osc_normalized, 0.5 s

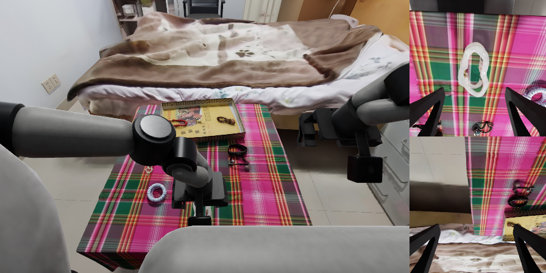R 348 -200 216, 32 -1 -95, 2 100 -1, 89. L 261 75 87, 0 -1 -100, -4 100 -1, 74. Base. Camera 64 62 528, 70 1 -72, 0 -100 -1

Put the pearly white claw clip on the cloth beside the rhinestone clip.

[0.000, 0.000, 0.000, 0.000, 0.000, 0.000, -0.99, -0.021, -0.024, -0.223, 0.002, 0.016, 0.076, -0.65, 0.000, 0.000, 0.000]
